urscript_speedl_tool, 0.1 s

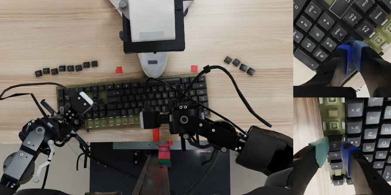R 53 811 7, -2 100 4, -8 -4 100, 15. L -218 814 4, 19 96 21, 71 1 -71, 0. Camera 853, -4 100 7, 100 4 0

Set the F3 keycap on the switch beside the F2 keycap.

speedl(in_tool([0.000, 0.000, 0.000, 0.00, 0.00, 0.00]), a=5) # right
rq_move(223) # right
speedl(in_tool([0.000, 0.000, 0.000, 0.00, 0.00, 0.00]), a=5) # left
rq_move(255) # left
